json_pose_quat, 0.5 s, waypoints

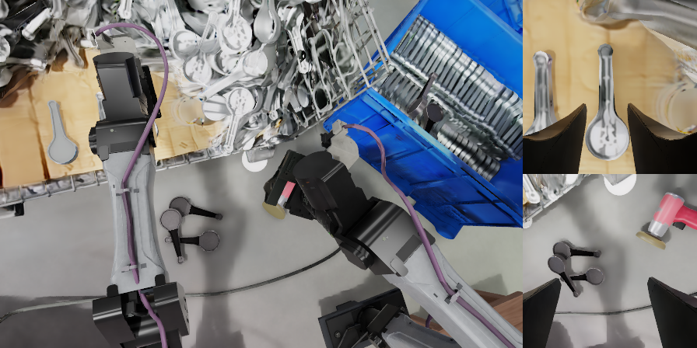R 346 -70 276, 52 -2 -85, -47 -84 -27, 83. L 617 172 200, 69 -2 -72, -2 -100 1, 39. Camera 315 114 873, 12 -23 -97, -28 -94 19
{"right": {"position": [0.346, -0.070, 0.276], "rotation": [0.068, -0.922, 0.276, -0.264], "gripper": 0.083}, "left": {"position": [0.617, 0.172, 0.200], "rotation": [0.009, 0.927, -0.006, 0.374], "gripper": 0.039}}

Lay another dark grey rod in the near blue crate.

{"right": {"position": [0.352, 0.001, 0.220], "rotation": [0.022, -0.932, 0.237, -0.275]}, "left": {"position": [0.594, 0.201, 0.216], "rotation": [-0.004, 0.942, 0.021, 0.334], "gripper": 0.063}}
